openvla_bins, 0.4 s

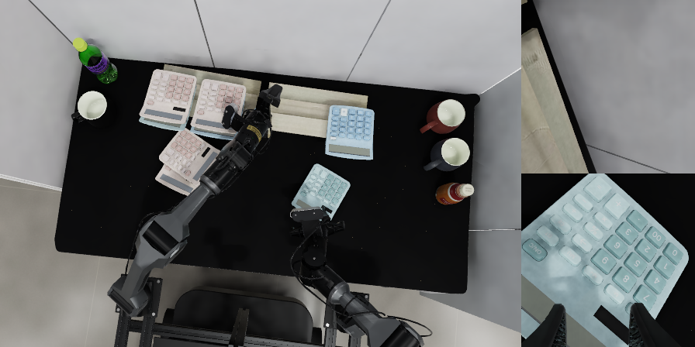R 158 105 1300, 15 -55 82, 95 -15 -28, 28. L 28 -188 1257, 40 -68 61, 25 -57 -79, 99. Camera 1394, 0 -13 -99

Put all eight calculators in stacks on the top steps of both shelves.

120 139 133 120 167 85 71 128 128 128 127 128 127 254
